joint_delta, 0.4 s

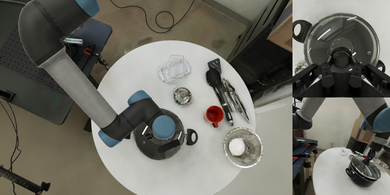R joints -205 -56 92 -126 -90 18, 651 -157 190, 0 0 -100, -69 -72 -1, 44. Camera 624 -240 1179, -10 21 -97, 91 41 0

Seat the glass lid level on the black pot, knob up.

R500517509477500500460
